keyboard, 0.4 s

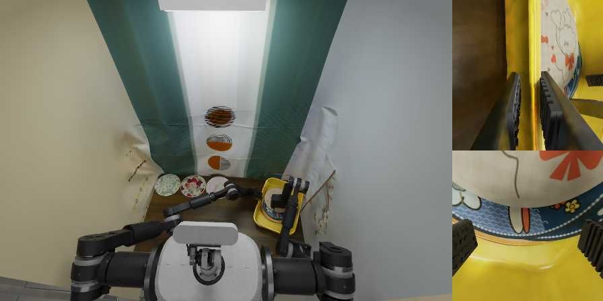R 330 1214 503, -1 98 -18, 100 0 -7, 80. L 206 1204 586, 70 71 6, 69 -65 -32, 13. Camera 1276, -1 77 63, 100 1 0

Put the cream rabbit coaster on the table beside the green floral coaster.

R> d9 r1 w17 i2 q1 j1 L> x13
